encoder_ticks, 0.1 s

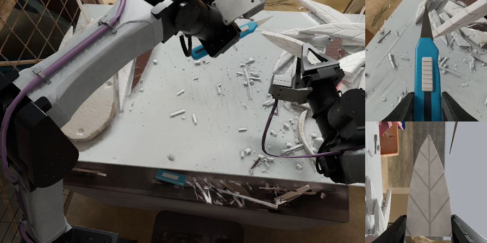R joints 19 113 38 74 -2 -90, 457 -148 160, 94 35 -2, 1 1 100, 39. L joints -31 120 114 -47 8 20, 459 13 205, 43 -42 -80, -78 -62 -10, 24. Camera 58 -2 714, 36 14 -92, 17 -98 -9
2263,3330,2476,2892,2030,1019,39,1699,3418,3342,1512,2141,2281,24

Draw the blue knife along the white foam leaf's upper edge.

2263,3330,2476,2892,2030,1019,33,1701,3420,3324,1545,2195,2336,0
